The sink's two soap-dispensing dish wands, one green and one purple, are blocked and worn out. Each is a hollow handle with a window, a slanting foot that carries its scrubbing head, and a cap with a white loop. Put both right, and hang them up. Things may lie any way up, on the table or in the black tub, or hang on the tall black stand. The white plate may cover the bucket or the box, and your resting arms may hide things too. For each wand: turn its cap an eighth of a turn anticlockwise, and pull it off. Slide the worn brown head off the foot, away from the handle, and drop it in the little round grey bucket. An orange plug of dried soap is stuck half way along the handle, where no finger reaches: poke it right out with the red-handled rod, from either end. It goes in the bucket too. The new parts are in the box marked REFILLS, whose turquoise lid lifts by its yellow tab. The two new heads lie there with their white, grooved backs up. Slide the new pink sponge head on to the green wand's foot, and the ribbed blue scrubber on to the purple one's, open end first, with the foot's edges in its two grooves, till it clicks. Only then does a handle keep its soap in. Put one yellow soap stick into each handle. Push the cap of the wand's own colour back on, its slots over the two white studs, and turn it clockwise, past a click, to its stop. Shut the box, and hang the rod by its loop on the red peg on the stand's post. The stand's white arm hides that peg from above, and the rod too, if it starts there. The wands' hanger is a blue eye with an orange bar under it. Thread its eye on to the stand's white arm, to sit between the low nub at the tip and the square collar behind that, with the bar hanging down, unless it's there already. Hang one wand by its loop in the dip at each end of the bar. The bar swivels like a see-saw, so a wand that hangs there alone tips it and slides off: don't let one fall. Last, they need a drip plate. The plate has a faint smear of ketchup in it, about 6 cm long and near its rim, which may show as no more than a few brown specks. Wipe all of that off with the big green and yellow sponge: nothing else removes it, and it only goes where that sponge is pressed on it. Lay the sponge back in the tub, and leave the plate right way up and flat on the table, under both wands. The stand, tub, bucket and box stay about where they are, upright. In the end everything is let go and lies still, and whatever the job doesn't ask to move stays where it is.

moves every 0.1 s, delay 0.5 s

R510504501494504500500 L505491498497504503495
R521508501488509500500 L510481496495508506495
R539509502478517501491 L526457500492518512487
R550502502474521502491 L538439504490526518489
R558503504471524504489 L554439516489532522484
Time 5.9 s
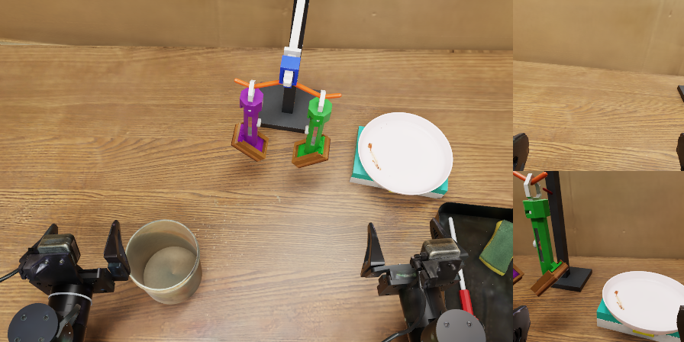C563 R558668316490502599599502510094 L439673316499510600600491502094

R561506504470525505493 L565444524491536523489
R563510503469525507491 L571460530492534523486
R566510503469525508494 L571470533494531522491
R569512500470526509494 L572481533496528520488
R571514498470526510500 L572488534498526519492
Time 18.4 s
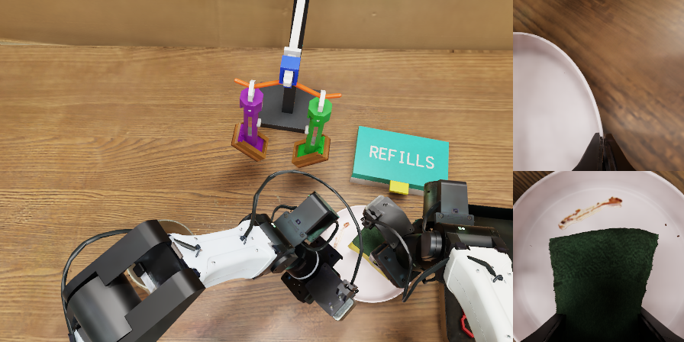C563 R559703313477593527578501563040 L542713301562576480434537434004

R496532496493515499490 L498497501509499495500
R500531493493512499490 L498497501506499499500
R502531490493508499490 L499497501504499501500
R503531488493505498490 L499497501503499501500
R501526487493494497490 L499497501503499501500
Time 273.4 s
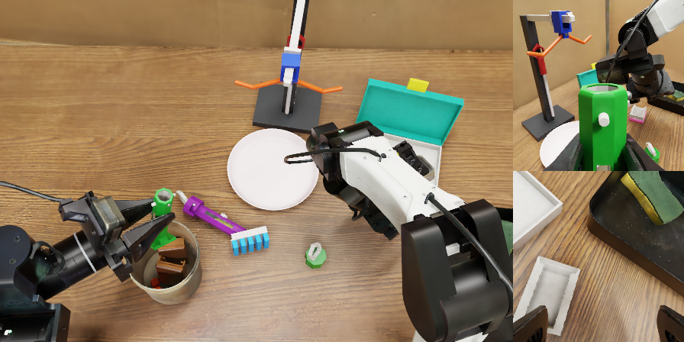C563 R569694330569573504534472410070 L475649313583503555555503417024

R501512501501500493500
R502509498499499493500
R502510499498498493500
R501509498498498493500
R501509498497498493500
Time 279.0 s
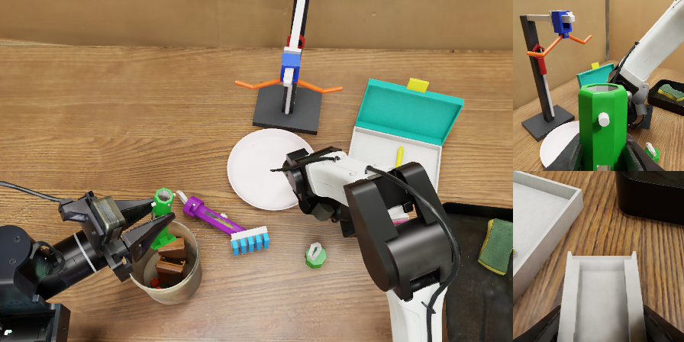C563 R569714338580559512516499401048 L475649313583503555555503417024

R488464496472459491490 L494488519469503488490
R490466494470458487490 L496491520463504486490
R490465494470457485490 L498493518461504485490
R489464494471457483490 L502494516461503485490
R488464494472457482490 L504495516460503486490
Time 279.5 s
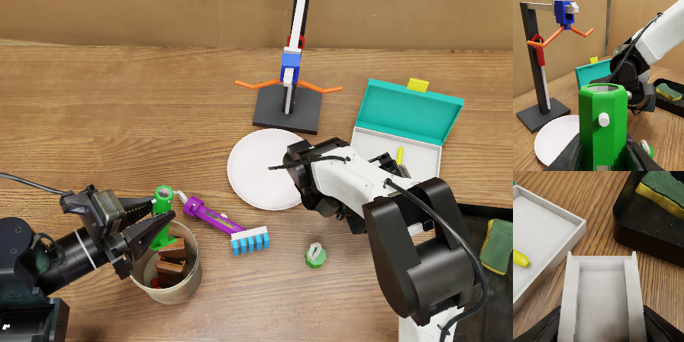C563 R567700336578560517530487406048 L474650314583508555555493417024

R487465494473457480490 L506498515459501487490
R487465493474457479490 L509498514460501488490
R487465492474457477490 L512500512460500489490
R487464492475458476490 L514502511459499490490
R485464492476458474490 L516505510458498492490
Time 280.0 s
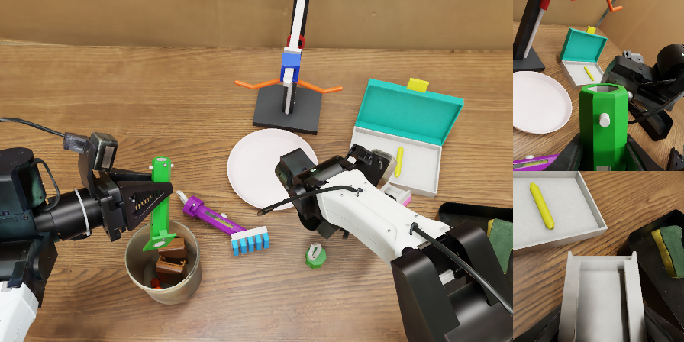C563 R562691333572560534567452444048 L473652323586525544549439438024

R485464491477458473490 L517507510457496494490
R485464490479459472490 L518509509456495496490
R485464489479460470490 L519511507455494497490
R484463488480460469490 L522512505454493499490
R483461488482460468490 L523513503454493501490
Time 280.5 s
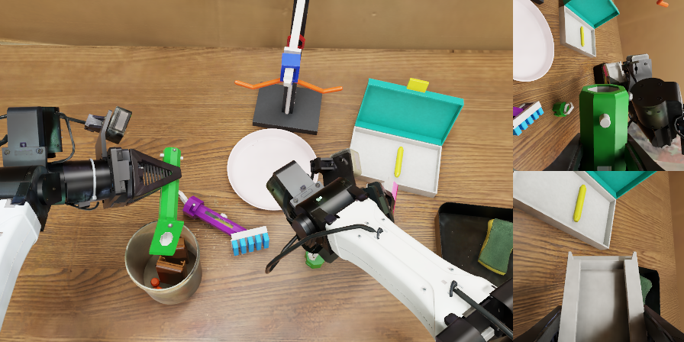C563 R555681329563559550567426503048 L476655328589538525542410488024

R480455489484460469490 L525514501453492503490
R478451490486461469490 L526516500453491504490
R475447491488462468490 L529517498452490506490
R474446491490462468490 L530517496452490508490
R472442490491462467490 L532518493451489510490
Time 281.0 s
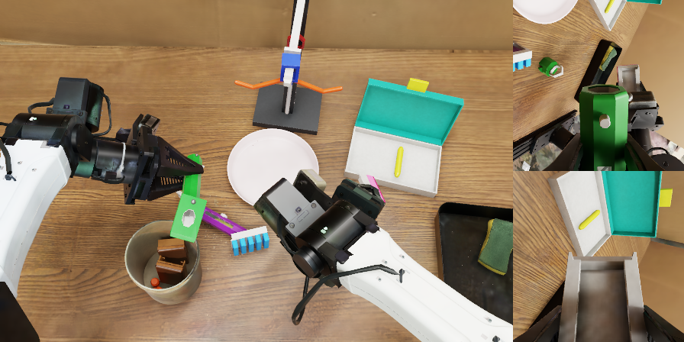C563 R548671325552557563526419552048 L484661330588547504541420545024

R471439489492463467490 L532519492452489511490
R465433492494465467490 L533519490452489513490
R460432495495466467490 L533519489454489514490
R466457504497476475490 L528514490462490513490
R476482511499484483490 L522510492469492511490
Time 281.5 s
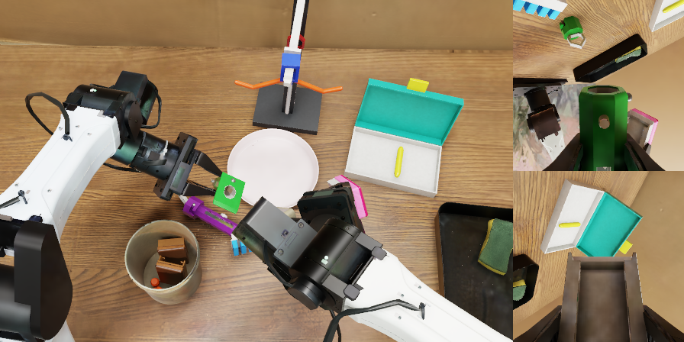C563 R537657320539555574463436567048 L495669329583552480541466584024

R490501514499492489490 L513503496480494507490
R496508513500495493490 L508500499488495503490
R503508508499498494490 L504498500493497501490
R507504504499499495490 L504498500495498500490
R506497503 L504497500496499499490
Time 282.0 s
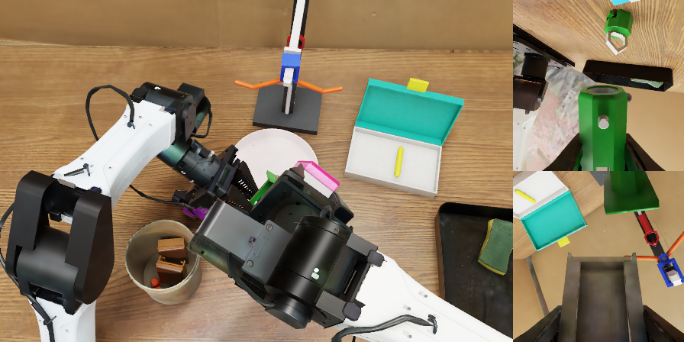C563 R522637319526551582420464547048 L507678324576551460534522592024

R506496502 L504498499496499499490
R506495502 L504498499497499499490
R506496502 L503498499
R505496502 L502498500
R504496500
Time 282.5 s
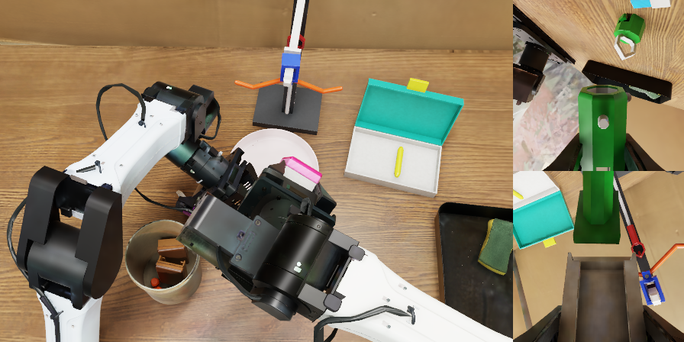C563 R519641322524549584414470542048 L509679324575551457528534590024

R503496499
R502496499
R502497499
R501498500
hold
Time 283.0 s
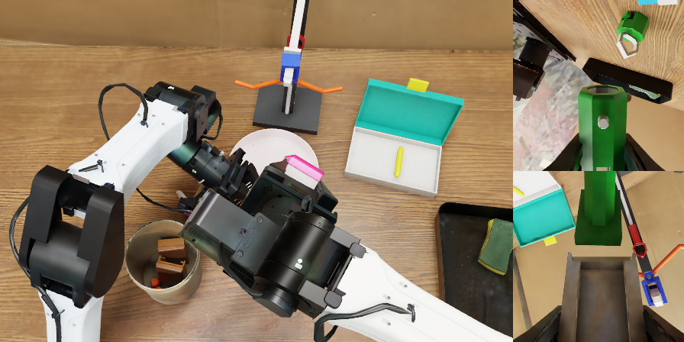C563 R519641323525549583414472542048 L510679324575549457528536589024

hold
hold
R501502501500499501490
R502503503501498502490
R502505502
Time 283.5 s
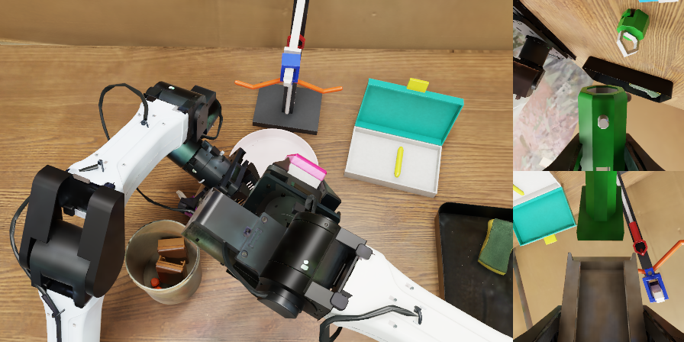C563 R520640323524549584414471542048 L510679324576549456528536589024

R502507501
R499508501498499498490
R499508501
R498507501
R498508502
R498509502
R498509502
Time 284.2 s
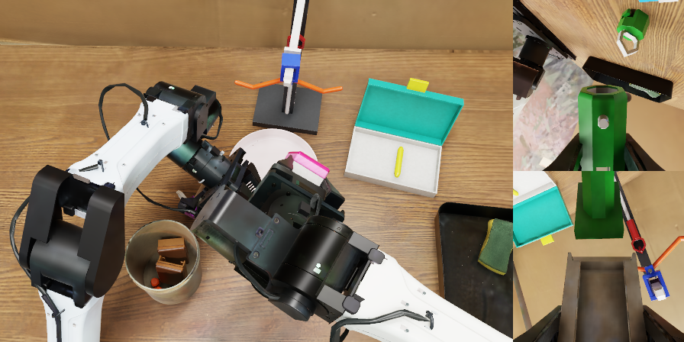C563 R521640324522548585415468541048 L510679324576549456528536589024

R498509502
R498508502
R498507501
R498506501
R498506500
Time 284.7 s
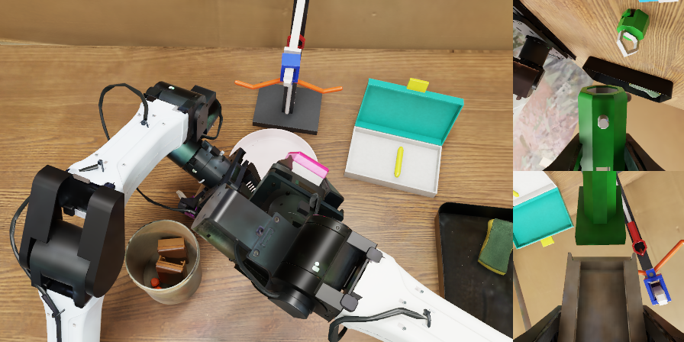C563 R521641324522548585414468541048 L510679324576549456528536589024

R498506500
R498505500
R498504500
R498503501
R498503501
R499503501
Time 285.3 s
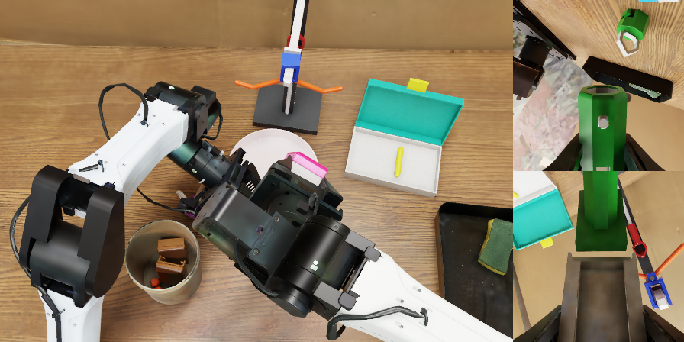C563 R521642325522548585414468541048 L510679324576549456528536589024

R499503500
R499502500
hold
hold
hold
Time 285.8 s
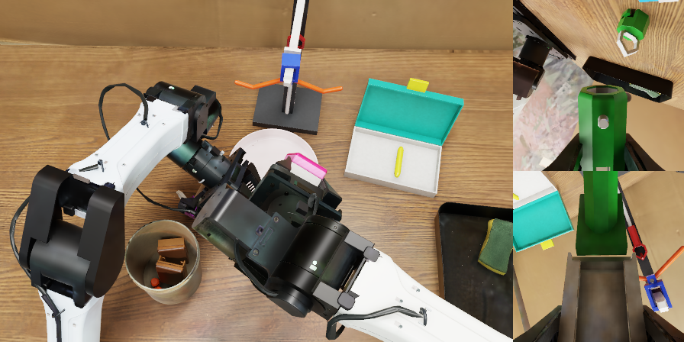C563 R521643325522549585414468541048 L510679324576549456528536589024

hold
hold
R498501498500499500508
R497502496499498500500
R498503498
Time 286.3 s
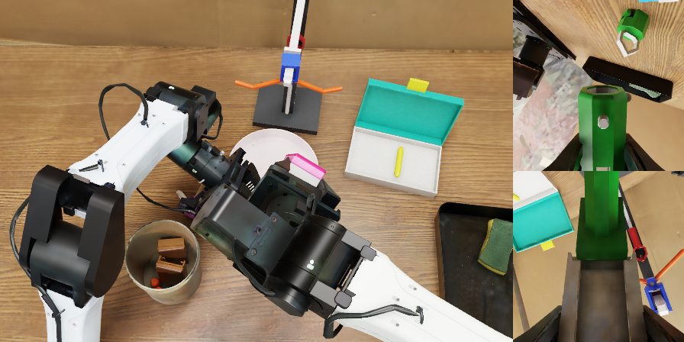C563 R520643325522549584414469541048 L510679324576549456528536589024

R500505500499500500500
R500506501
R498506502
R498508503
R498509504
R499508503
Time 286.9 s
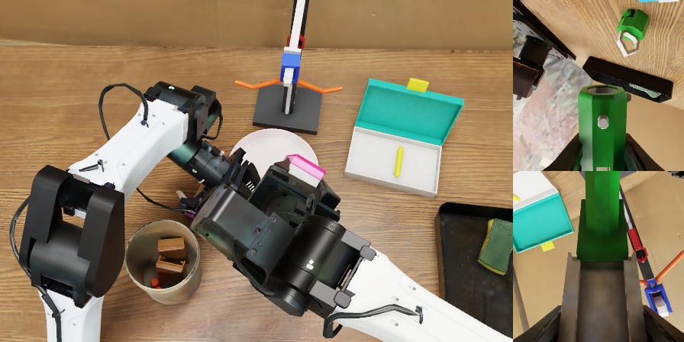C563 R520644325522549584414470541048 L510679324576549456528536589024

R499508503
R499509504
R499509504
R499509504
R499509504
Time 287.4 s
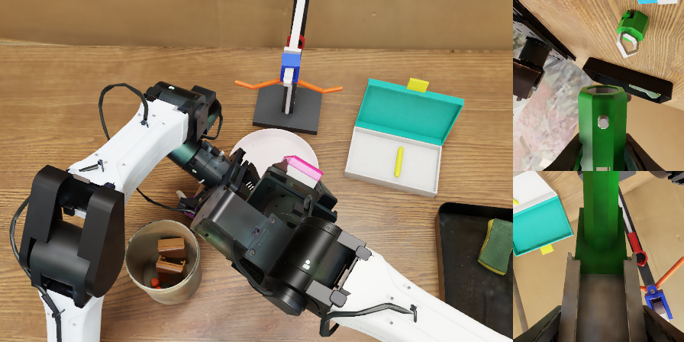C563 R520646325522549584414469541048 L510679324575549456528536589024

R499509504
R499509504
R499509504
R499509504
R499509504
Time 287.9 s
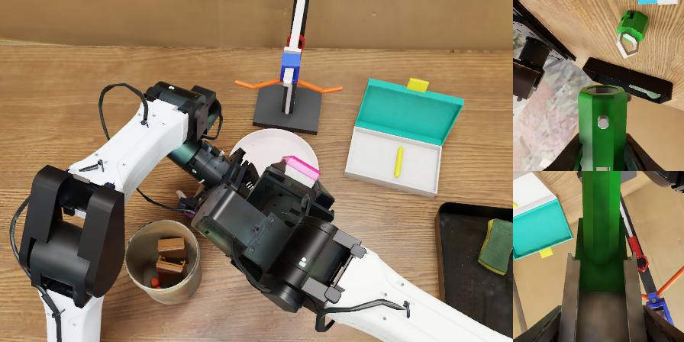C563 R519649327522549584414469541048 L510679324575549456528536589024

R499510504
R499509504
R499510504
R499510504
R499510504
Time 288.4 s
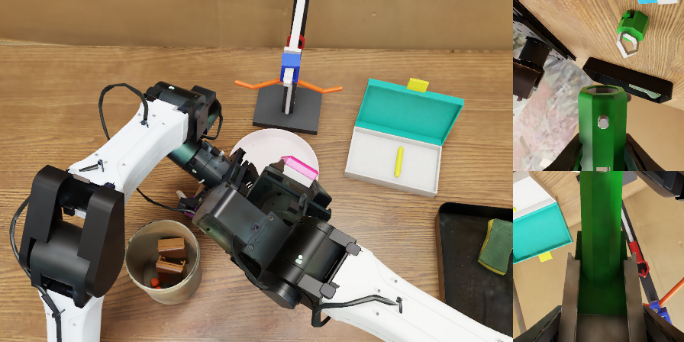C563 R519652328522549584414469541048 L510679324575549456528536589024

R498510504
R498512504
R498512504
R499514505 L501498499
R499515505 L502497498
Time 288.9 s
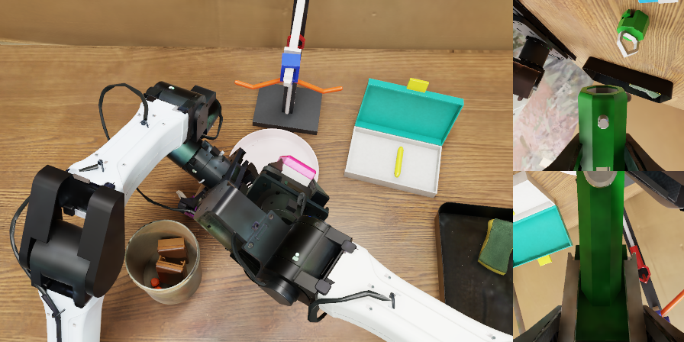C563 R519654330522549584414469541048 L510679324576549456528536589024

R499516505 L503497498
R499518506 L504496497502501497490
R499519507 L504495497502502497490
R499520506497500499500 L504495495501502497490
R499522506496500499500 L505494494501502496490
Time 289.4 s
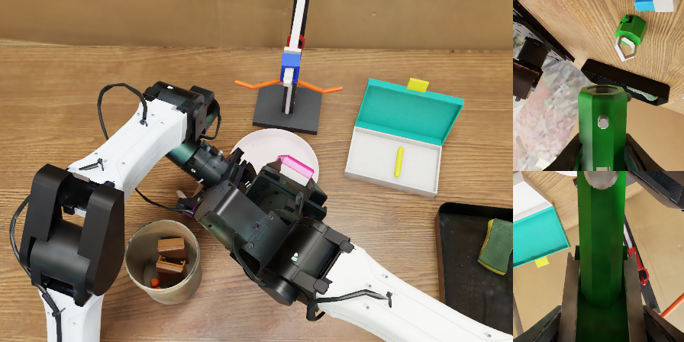C563 R518656331521548585414468540048 L509680324575550457526538589024

R499522506496500499500 L506493494501503496490
R499519505497500499500 L505493494501502496490
R499520505496499500500 L505493495502502496490
R499522506496499499500 L505493495502502496490
R499523506495499499500 L505493494502503496490
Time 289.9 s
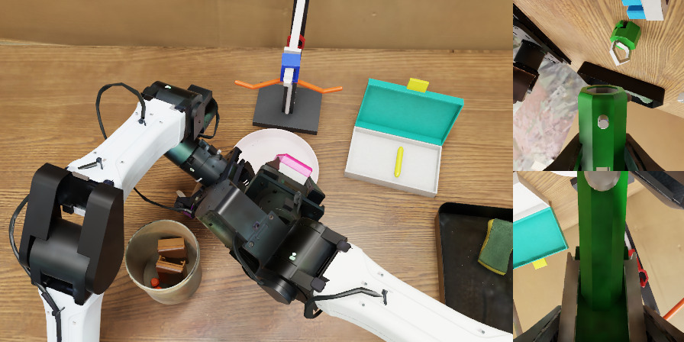C563 R518658333521547586414468539048 L508681325575551458525538589024

R499524506495500499500 L506492494503503496490
R499526506495500499500 L507492493503504495490
R499528507494500499500 L507491493503504495490
R500500500500500500500 L508491493504504494490
R500500500 L508489492504505494490
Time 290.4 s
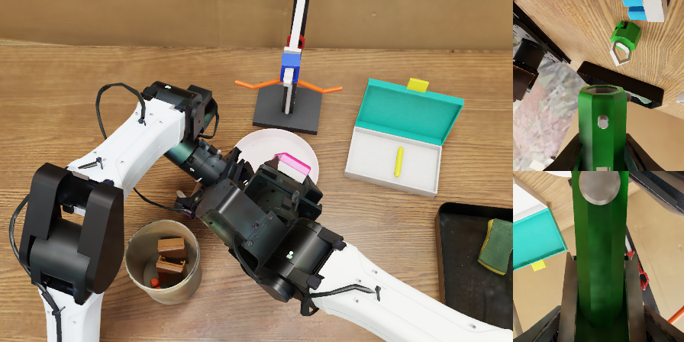C563 R518659334522546586414467539048 L508681326575551458523539589024

L509489492504505494490
L509489492505505494490
R500498496501501499490 L509489492505505494490
R500494492502501497490 L508489492505505494490
R502491490503502497490 L508489493504504494490
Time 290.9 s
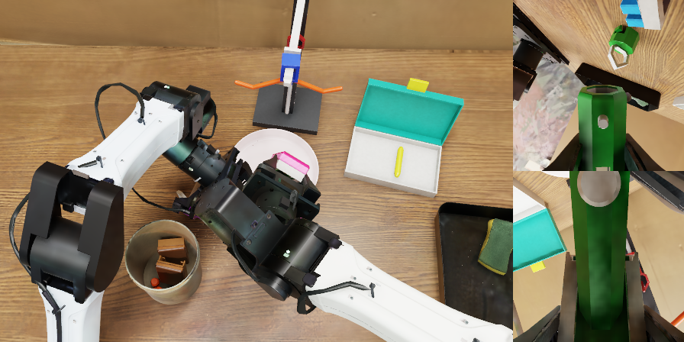C563 R517660335522545587414466539048 L507682326575551458522541589024

R503488491503503497490 L507489494504503495490
R501490494502503499523 L504490496502502496490
R499492497502502501523 L501492497
R496493500502501503514 L498495501
R495491500503500503500 L494503505500497503490
R495490500503500503500 L494508505498497504490
R496490500503500503500 L495508503498498504490
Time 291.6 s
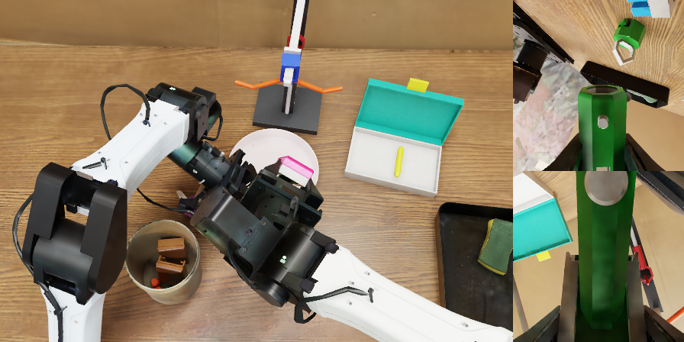C563 R519659332527542587414471541051 L510681324575549456527538588024

R496491500503500503500 L495508502498498504490
R497493500 L495508502498498504490
R498495500 L496507502498499503490
R499496500 L497505501
R499491493 L498503500
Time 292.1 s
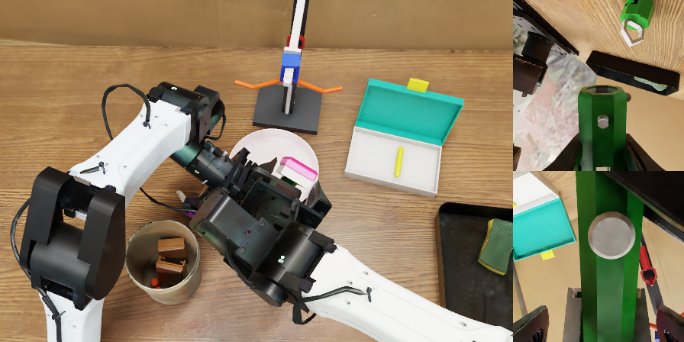C563 R520659332528542586414472542069 L511677323577547456531533589024

R499484485 L499503500
R499475476 L500502500
R500469472502501503500 L500502500
R504459472503503507500 L500502500
R507453474503506511500 L501502501
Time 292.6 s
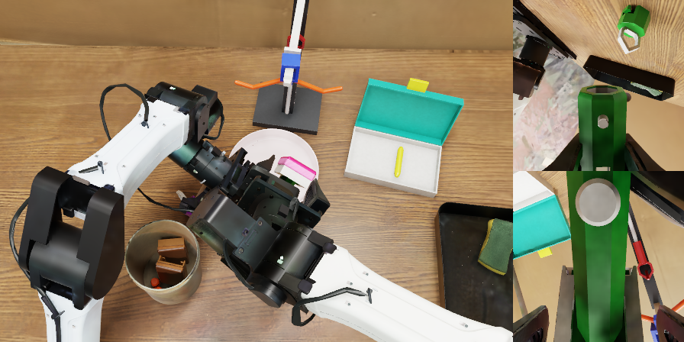C563 R519657332528541587414470542069 L510678323576549457529535589024

R529460490501516523490 L501502501
R546473505500525533490 L501502501
R559495513497531538490
R564505512495533540494
R558516511495532540493
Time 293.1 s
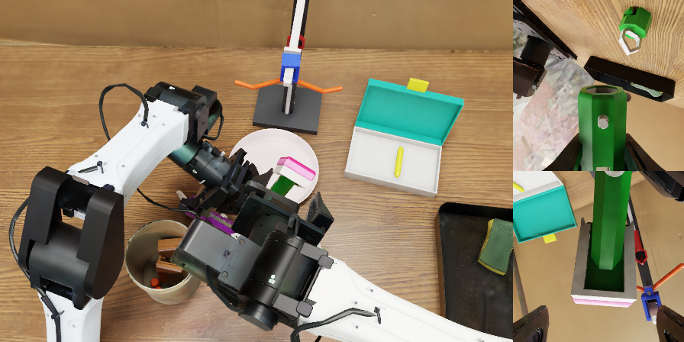C563 R519646321529542586412476541069 L510678323576549456529536589024

R551523511495532540495
R544530512496532540494
R540536512496532539500
R535541512496532538494
R531544512497533538495
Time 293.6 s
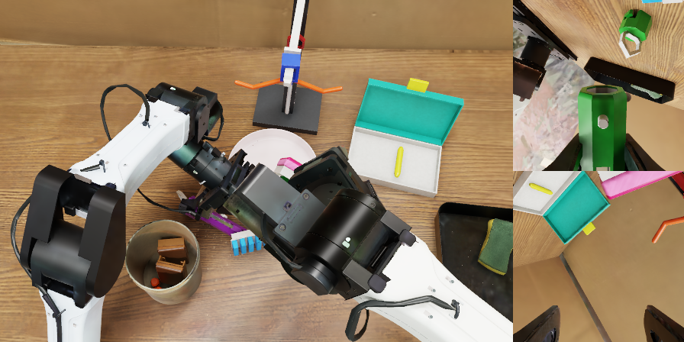C563 R539637323539553575447446566053 L510679323575549456528537589024

R525547515498534538494
R522551517498535538500
R518554518498536537494
R516554518499537538500
R512555518500538537494
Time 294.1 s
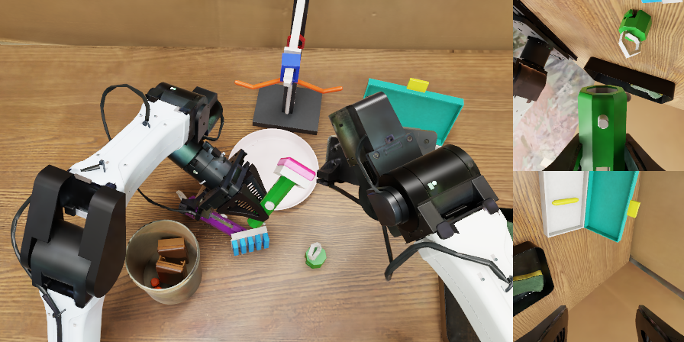C563 R559644330541570558512432573044 L510679323575549456528537589024

R509556518501540537500
R505560518501541537494
R504563518502542537495
R501572517501541537500
R499578516501540536500
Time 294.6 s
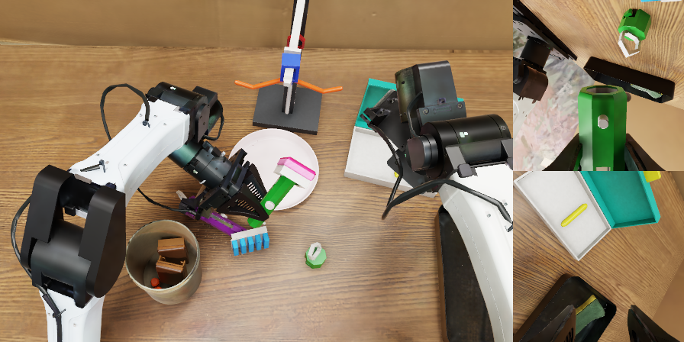C563 R571658340533583545569446548034 L510679323575549456529536589024

R497579510498531529500
R497577505496522521500
R498562501495512514500
R501550498495507510500
R502533494495504507500
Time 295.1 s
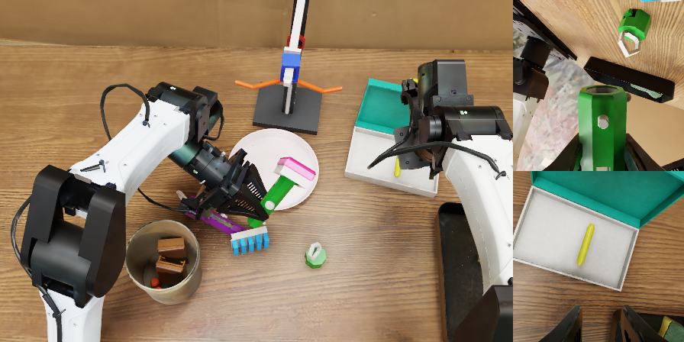C563 R575678352520589542598478500027 L510679323575549456529536589024

R502522491495502505500
R501517489496501504500
R501515489496501504500
R501516489496501504500
R501515489496501504500
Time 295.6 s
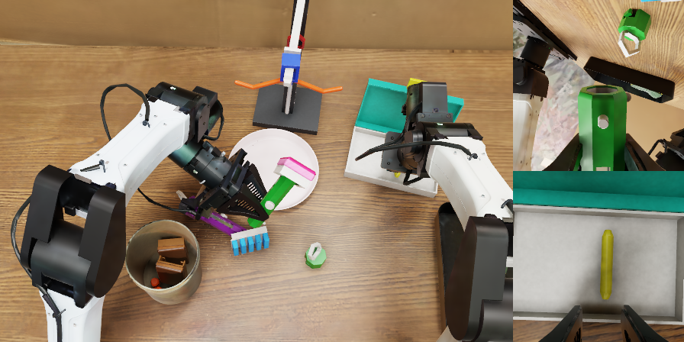C563 R574699359513591540597496477027 L510679323575549456529536589024

R501512492496500503500
R500507495498500502500
R499504497
R500503498
hold
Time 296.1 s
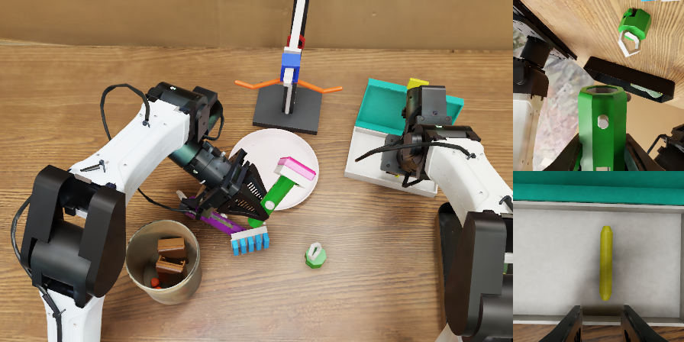C563 R575701358512591539597497476027 L510679323576549456529536589024

hold
hold
hold
R501506503
R502513505
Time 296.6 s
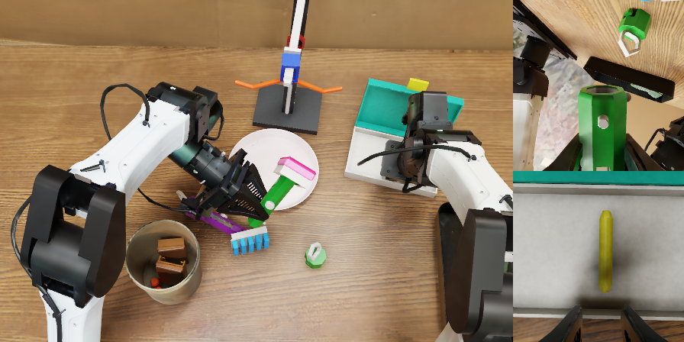C563 R574704356510593537597499476027 L510679323576549456529536589024

R503519505499501500500
R504519503
R503513502
R501506501
hold
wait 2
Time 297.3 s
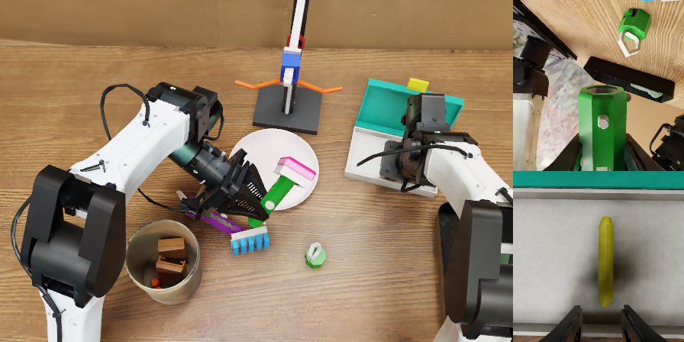C563 R575708358510592537597500475027 L510679323576549456529536589024

R500503502
R501506503
R501508503
R501508503
R501506503
R501506503
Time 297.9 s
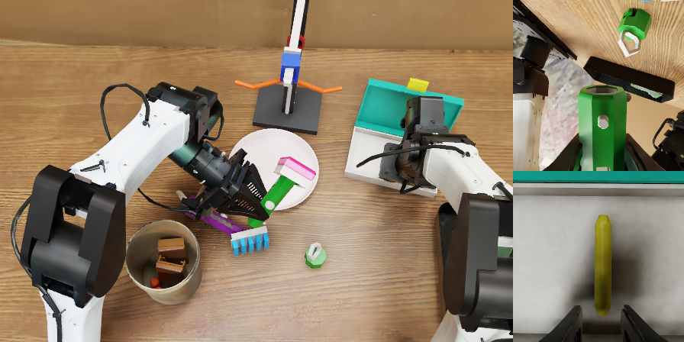C563 R576710359510593537597500475027 L510679323576549456529536589024

R501506503
R501504502
R501501501
hold
hold
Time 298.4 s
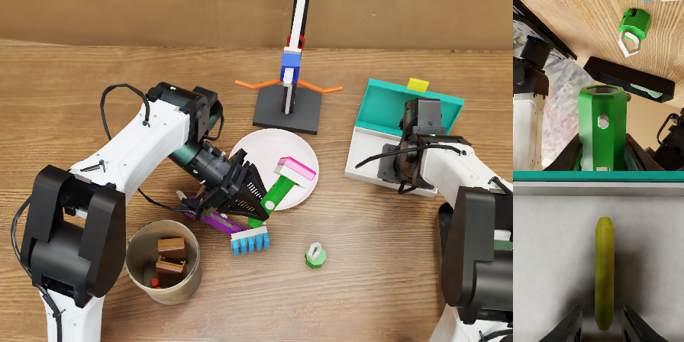C563 R576713360510593536597500475027 L510679323576549456529536589024

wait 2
R501500501500500499473
R501500501500500499473
R500500501500500500489
R500500501500500500489
R500500501500500500489
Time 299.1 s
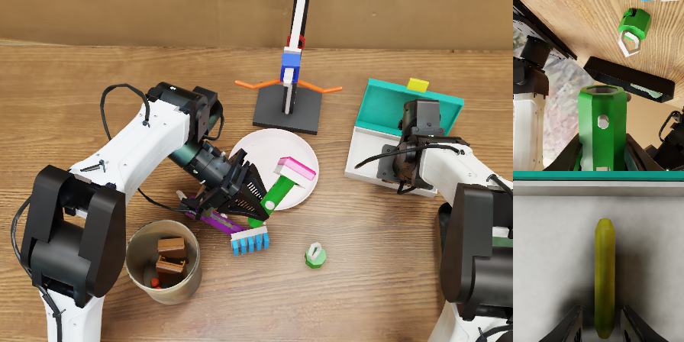C563 R576715360510593536597500475027 L510679323576549456529536589024

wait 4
R500490501 L503502496506502498490
R500480501 L506504493511505495490
R497464500501497498490 L509506483520510491490
R494450501503494497490 L514504474528515488490
R485437493506482490490 L516498471535519485490
R478427487510470483490 L514497471538520484490
R471427477509461477490 L511498474539520484490
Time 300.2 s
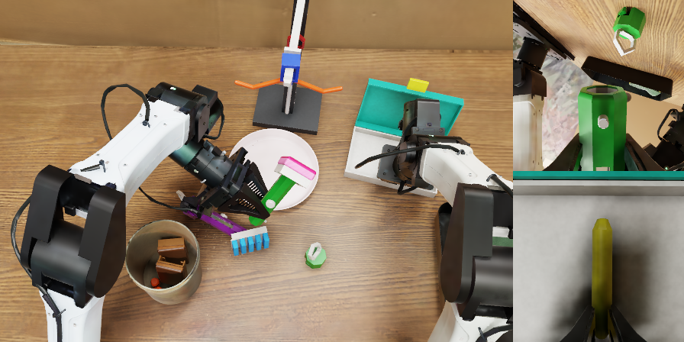C563 R576715360510593535597499474011 L511680325576549458529532590024

R468438464505457473490 L509499475540520485490
R471447459503457470490 L508498477541521486490
R472449458503457469490 L506498478542521487490
R473447459504457468490 L504497481543520487490
R474446460505458468490 L503496483543520488490
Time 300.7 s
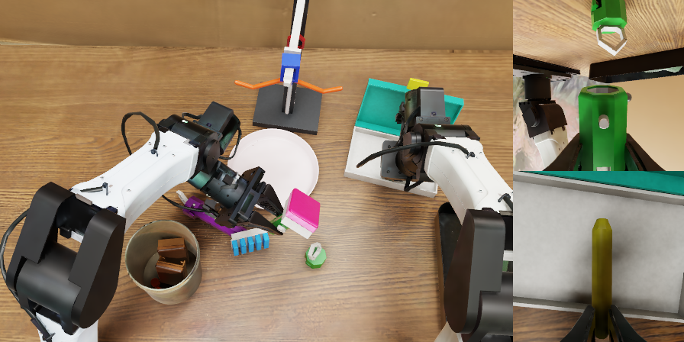C563 R572700355512592537599491491011 L517683318578550463549487586024

R476446460506459467490 L501494485544520488490
R477447460506459466490 L500493487545521488490
R479447461507460466490 L498491489546520489490
R480445464508461466490 L497490491547520489490
R481439469511463466490 L495487493548520489490
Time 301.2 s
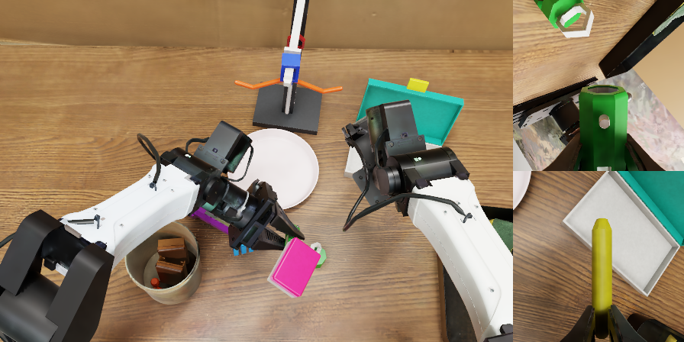C563 R557679340517586547580460544011 L522683311581549468558437551024

R481434472513463467490 L494486495548520489490
R484434475514464467490 L492485497549520490490
R487435477514465467490 L491483499549520490490
R489436481515466466490 L489481501550520490490
R491437484516467466490 L487479502550519491490
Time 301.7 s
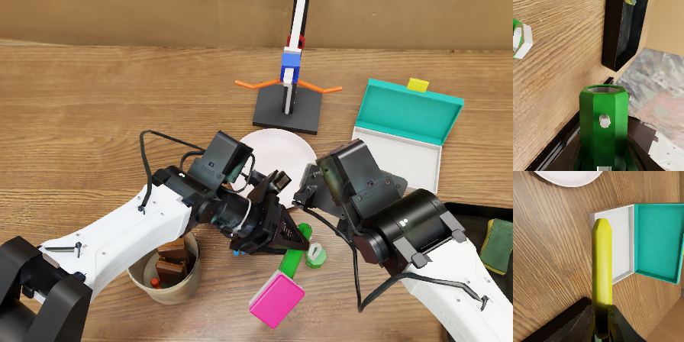C563 R545663324520579559523438575011 L523679308584549475549413494024

R490452489515473470490 L484476505550518491490
R489467493514478475490 L482473508551518491490
R490486496510487483490 L481470510551518491490
R491498497507493490490 L482465512551518490490
R497502497505497494490 L486465511544515491490
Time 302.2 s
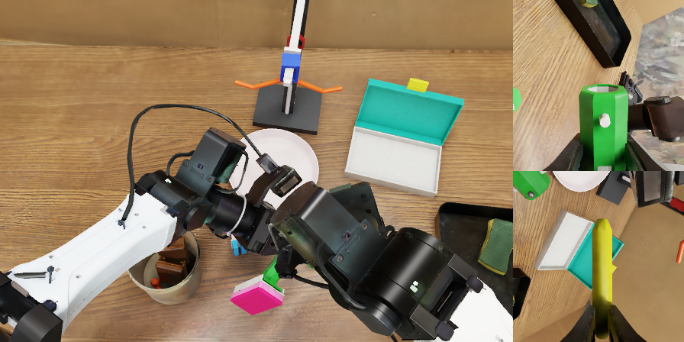C563 R535643314514565575458435564011 L521672307586547480525427437024

R500502498503499496490 L488469508537513492490
R503498498503500498490 L492479504525508495490
R503497498503500499490 L494485502516505497490
R503497498503500499490 L496488500510502498490
R503497497503500499490 L496489501507501498490
